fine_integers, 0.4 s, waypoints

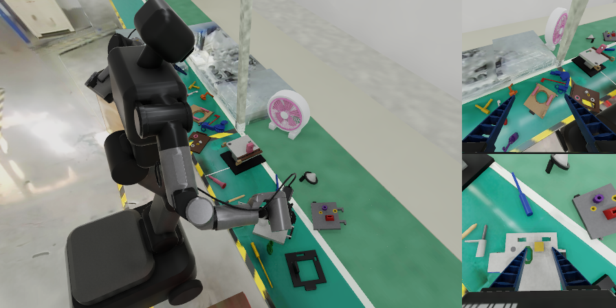R 334 -417 48, 37 34 -87, 67 -74 0, 51. L 236 413 237, 74 -32 -59, -40 -92 0, 101. Camera -130 -892 1081, 31 62 -73, 90 -43 1
33358,-41701,4768,-26739,-10354,-7160,5102,23593,41333,23710,25986,-5361,13103,10100

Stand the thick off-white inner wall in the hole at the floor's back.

34096,-40864,2768,-26754,-10332,-7046,1044,23593,41333,23710,25986,-5361,13103,10100
